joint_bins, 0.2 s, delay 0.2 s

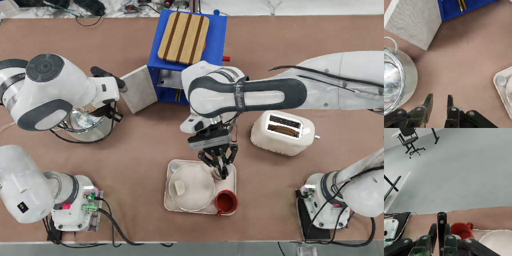R joints 39 12 26 -111 31 82 -118, 36 -78 286, -75 -28 -60, -12 95 -29, 13. L joints -51 -49 1 -159 5 118 -21, 225 293 308, 13 -6 -99, -49 -87 -1, 22. Camera -89 23 1036, 35 0 -94, -1 -100 0

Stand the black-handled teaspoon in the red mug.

128 125 131 116 134 135 116 0 133 125 132 133 130 122 131 63
